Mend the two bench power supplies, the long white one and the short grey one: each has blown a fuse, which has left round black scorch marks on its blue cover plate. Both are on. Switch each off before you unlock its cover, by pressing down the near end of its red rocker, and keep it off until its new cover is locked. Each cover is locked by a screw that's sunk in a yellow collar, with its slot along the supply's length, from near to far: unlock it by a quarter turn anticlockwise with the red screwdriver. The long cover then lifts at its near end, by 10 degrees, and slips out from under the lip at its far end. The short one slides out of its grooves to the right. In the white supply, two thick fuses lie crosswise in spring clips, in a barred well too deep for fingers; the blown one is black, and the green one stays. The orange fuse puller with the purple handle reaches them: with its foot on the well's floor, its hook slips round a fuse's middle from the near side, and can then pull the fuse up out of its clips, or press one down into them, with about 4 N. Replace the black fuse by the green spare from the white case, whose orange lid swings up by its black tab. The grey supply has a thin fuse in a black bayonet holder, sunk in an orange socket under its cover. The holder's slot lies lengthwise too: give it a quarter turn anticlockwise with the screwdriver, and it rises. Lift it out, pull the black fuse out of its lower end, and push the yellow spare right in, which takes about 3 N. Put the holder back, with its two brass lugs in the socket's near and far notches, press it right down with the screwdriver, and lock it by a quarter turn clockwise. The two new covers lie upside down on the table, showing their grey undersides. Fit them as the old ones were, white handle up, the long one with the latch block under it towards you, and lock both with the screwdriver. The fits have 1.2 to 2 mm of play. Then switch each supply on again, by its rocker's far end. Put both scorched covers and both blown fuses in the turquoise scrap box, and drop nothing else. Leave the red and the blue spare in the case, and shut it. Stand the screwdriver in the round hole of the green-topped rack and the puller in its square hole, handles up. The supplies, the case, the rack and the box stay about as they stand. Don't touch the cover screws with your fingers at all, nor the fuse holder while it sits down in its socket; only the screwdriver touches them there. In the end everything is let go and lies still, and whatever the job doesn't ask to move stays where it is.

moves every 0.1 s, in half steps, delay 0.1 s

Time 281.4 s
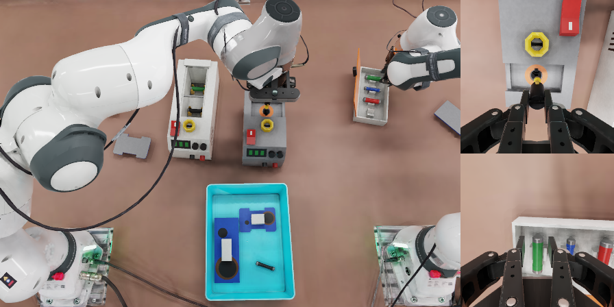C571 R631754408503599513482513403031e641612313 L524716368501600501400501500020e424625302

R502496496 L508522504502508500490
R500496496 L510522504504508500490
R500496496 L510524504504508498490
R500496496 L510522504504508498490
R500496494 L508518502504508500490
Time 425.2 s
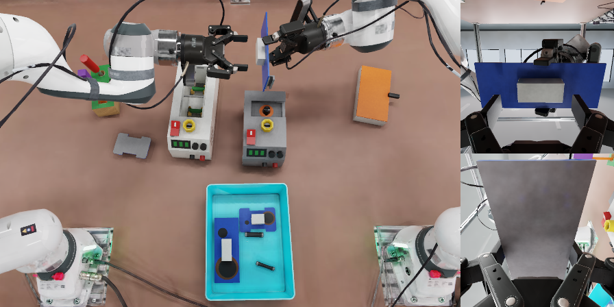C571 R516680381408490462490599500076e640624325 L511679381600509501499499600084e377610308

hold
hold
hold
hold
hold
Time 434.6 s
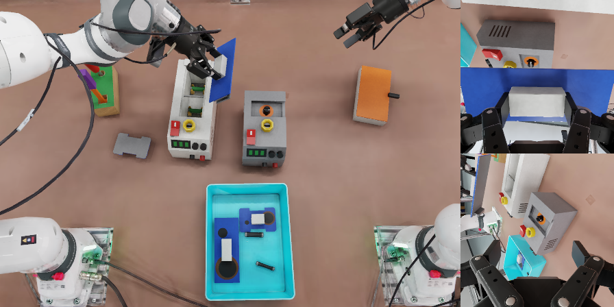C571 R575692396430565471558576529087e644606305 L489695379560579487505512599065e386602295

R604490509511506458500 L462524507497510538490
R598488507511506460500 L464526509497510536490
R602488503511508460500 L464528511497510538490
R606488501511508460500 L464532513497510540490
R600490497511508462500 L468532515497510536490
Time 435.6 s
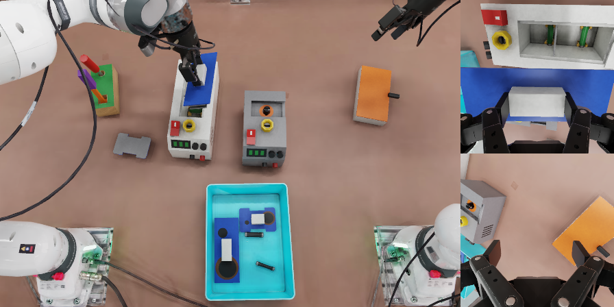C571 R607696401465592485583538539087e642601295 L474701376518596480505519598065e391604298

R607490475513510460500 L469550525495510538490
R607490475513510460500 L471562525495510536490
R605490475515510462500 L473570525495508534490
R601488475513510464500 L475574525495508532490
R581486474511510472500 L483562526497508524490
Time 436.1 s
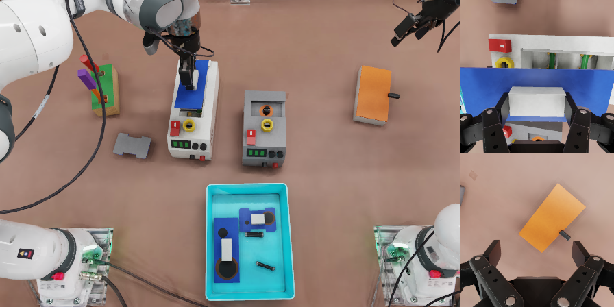C571 R624698400486599494589516542087e640598289 L468708376497597477504523597065e394608303

R569484476509510478500 L489562526498506516490
R559482478507510480500 L493560526500506512490
R555482480507510482500 L493558524500506510490
R551482481506510484500 L495556524500506508490
R547482481506510486500 L499554524502506508490
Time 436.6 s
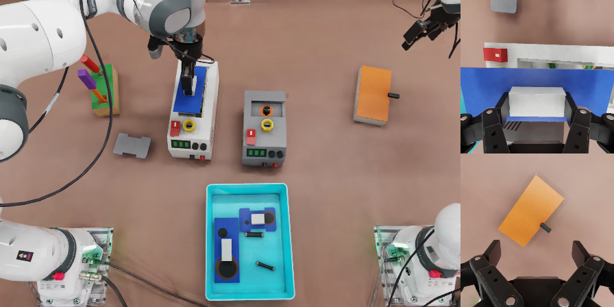C571 R631698399495600498590506542087e639597286 L466714376492597475503525597065e396612306

R539480481504512488500 L501552526502506506490
R533480481502512490500 L501550526504506506490
R529478483502510492500 L501550526504506504490
R526478485502510494500 L501550526504506506490
R524478485502510494500 L501548524504506506490
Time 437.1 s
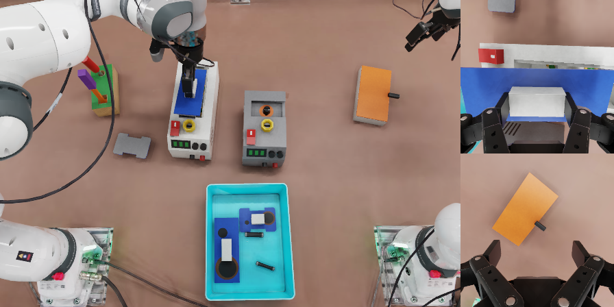C571 R633699399497600498591504542087e639596284 L466718376492596475503525597065e397613308

R524478485502510494500 L499544522504506506490
R522480485502508494500 L501538522504506504490
R514486486502506496500 L499534522504506504490
R506492490 L499532522504506506490
R500498494 L497532520504506506490
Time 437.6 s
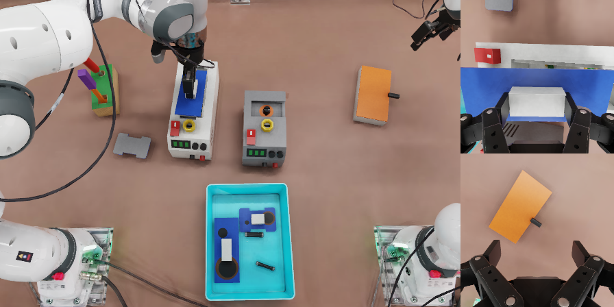C571 R636696397500600500593500538087e638596281 L466720377491597476503525597065e398614309

L501530518502504504490
R498504504 L506520514
R498504506 L506510510
R498502506 L502500508
R498502506 L500494504
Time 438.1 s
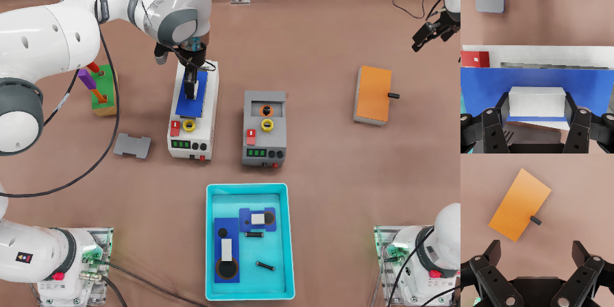C571 R636696396500600500593500538087e638595280 L467724379489597476505524597065e399616311

R498502506 L498492498
R498502506 L496494496
R498502506 L494496494
R498502506 L494496492
R498502506 L494496492
R498502506 L494496494
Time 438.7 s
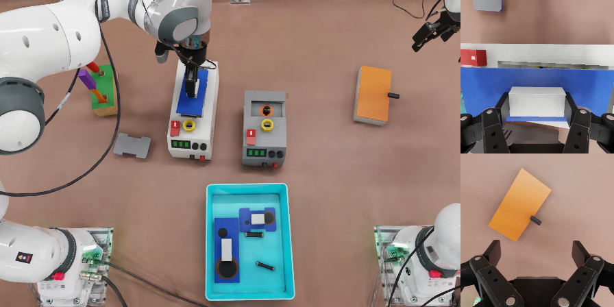C571 R636696396500600500593500538087e638595280 L467724380489597477505524597065e399617311

R498502506 L496496494
R498502506 L496496496
R498500506 L498496496
R498500504 L498496496
L498496496
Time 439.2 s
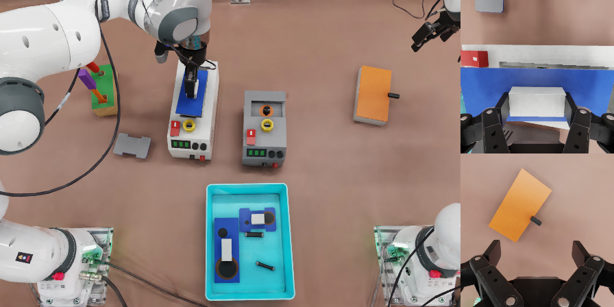C571 R636696397500600500593500538087e638596281 L467723379489597476504524597065e399617311

L498498496
hold
L498502496
L498502498
hold
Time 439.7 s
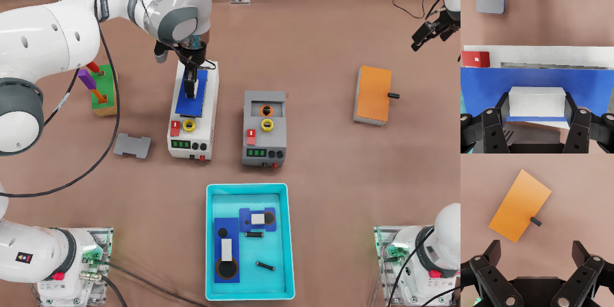C571 R636696397499600500593501538087e638596281 L466723379488596476505524597065e399616311

hold
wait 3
L500502502502496500490
hold
hold
hold
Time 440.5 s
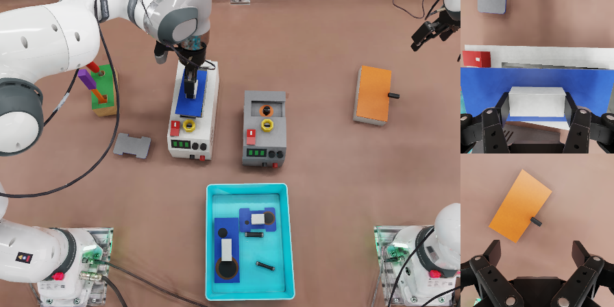C571 R636696397499600500593501538087e638596281 L466723379488596476503524597065e399616311

L500504502
L500506502
L500508500
L500508500
L500510500
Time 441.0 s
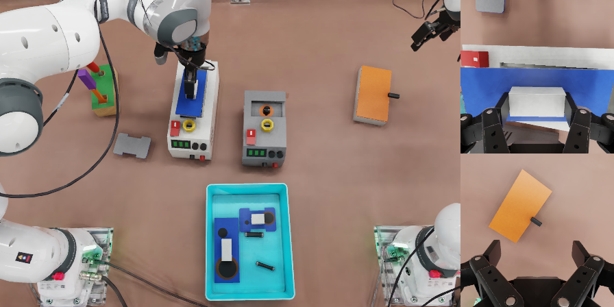C571 R636696397499600500593501538087e638596281 L466724379489597477503523597065e399616311

L502510500
L502510502
L502510502
L502508502
L502508502
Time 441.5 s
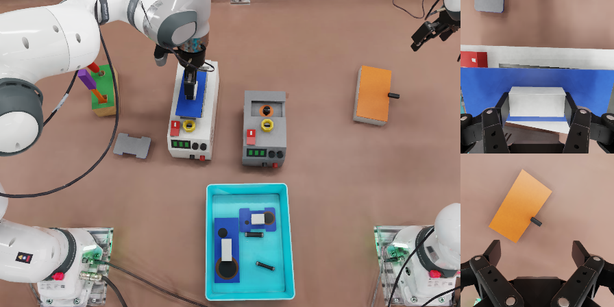C571 R636696397499600500593501538087e638596281 L466725379489597477503523597065e399616311

L504506502
L506504502
L506504504
L510504504
L512506504
L514506504500500498490
L514508504
L514510504498500494490
L510512504498500490490
L508514502496500488490
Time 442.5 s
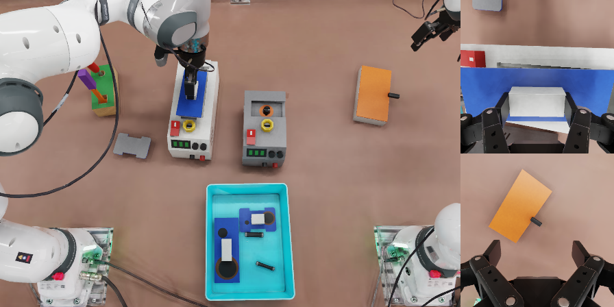C571 R636696397499600500593501538087e638596281 L466726379490597478503522597065e398616311

L506514500496502486490
L506510496494502486490
L504510494494504486490
L504510492494504488490
L506512492494504492490
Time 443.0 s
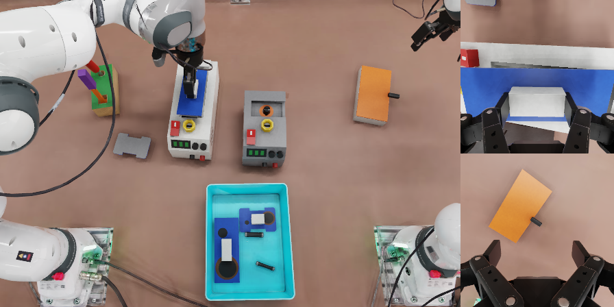C571 R636696397499600500593501538087e638596281 L466726381495598479503521598065e397615311

L506512490494504494490
L508512490494504494490
L508512490494504494490
L508512490494502494490
L508512490494502496490
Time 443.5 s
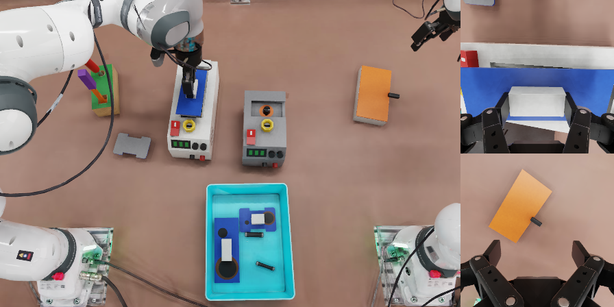C571 R636696397499600500593501538087e638596281 L466727381496598478504522598065e396615310

L506510492
L506510492
L508510492
L506510494
L506512496
L506514500498500498490
L506514506
L506516510500500498490
L506518516
L505518520
L505518524502500498490
L505520530
L505520532
L503518536504500500490
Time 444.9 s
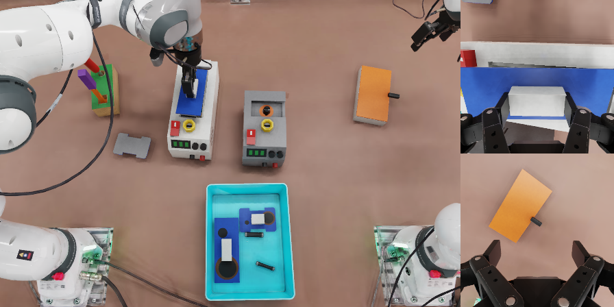C571 R636696397499600500593501538087e638596281 L466727381497598479505521598065e396615311

L503518538
L503518540
L503518540
L503518536
L501518534
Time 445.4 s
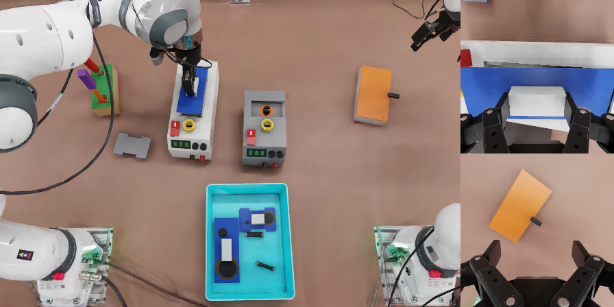C571 R636696397500600500593500538087e638596281 L467727383498598479505521598065e396616311

L501516530
L501516530
L501516530
L501516530
L501516530
L501516530
L501516526
L501514524
L500512516
L500508510500502502490
L500506504
L498502498498502502490
L498500490496502502490
L498498484
L497494478494502504490
L497490472494502504490
L495484472494500510490
L495478474496500516490
L493472480497500518490
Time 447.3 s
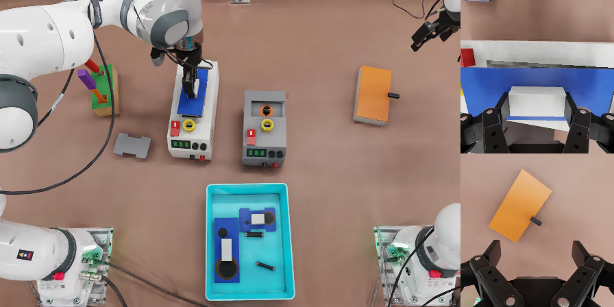C571 R636696397500600500593500538087e638596281 L467727380497597477506523597065e396616311

L494470490499498520490
L496472500504498516490
L496474510506498514490
L495476518506498512490
L495478518506498510490
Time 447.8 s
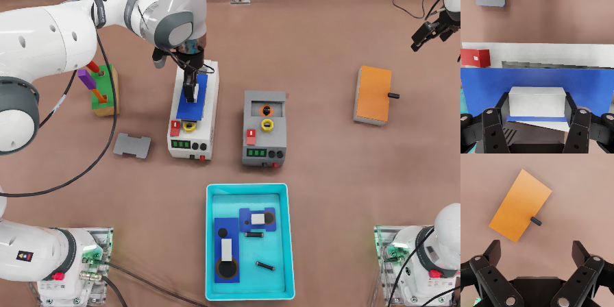C571 R636696397500600500593500538087e638596281 L467726376493596474505526596064e397615311

L495478520508498510490
L495478520508498510490
L495482518506498510490
L498486512504498506490
L498494508
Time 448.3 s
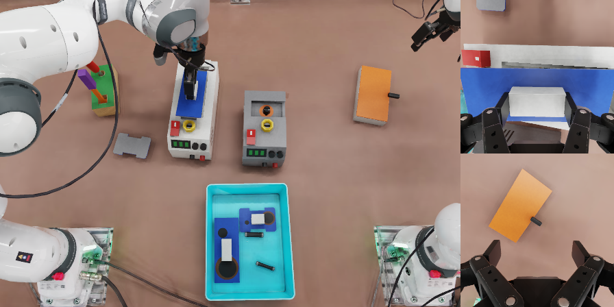C571 R636696397500600500593500538087e638596281 L466723378489597477503524597064e398616310

L498502504
L496506500
L498506498
L500506498
L500504496
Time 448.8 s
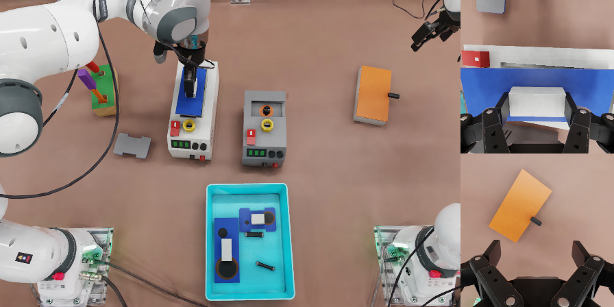C571 R636696397500600500593500538087e638596281 L466723379489597477502523597064e399616310

L500504496
L500504496
L500504498
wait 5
L502502500
L502502500
L502506500
L504508500
L504510502
L504510502500502498490
